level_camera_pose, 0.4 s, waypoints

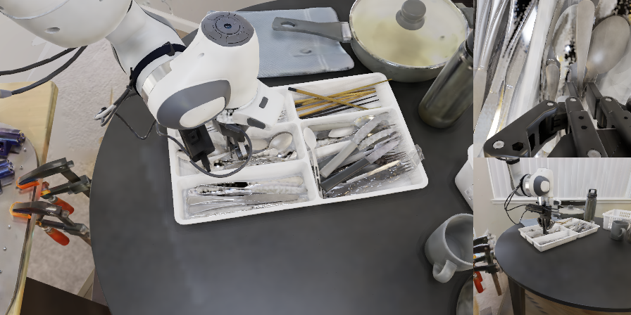R -21 731 391, -1 100 1, -39 -1 92, 16. Camera 766, -2 89 45, 100 2 0
R495683348499600501461499592016

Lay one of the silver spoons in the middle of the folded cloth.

R495684348500600500461500592017
